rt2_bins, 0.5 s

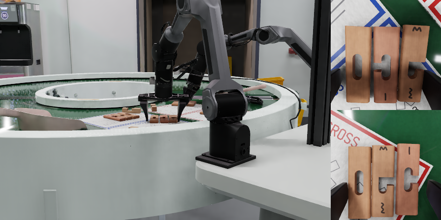R 536 -136 24, 30 18 -94, 57 -82 2, 99. L 368 156 17, 18 -13 -98, -67 -74 -2, 99. Camera -602 1057 288, 72 -67 -18, -69 -73 -1

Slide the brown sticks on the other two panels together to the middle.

0 128 128 128 128 128 128 0 128 128 128 128 128 128 1
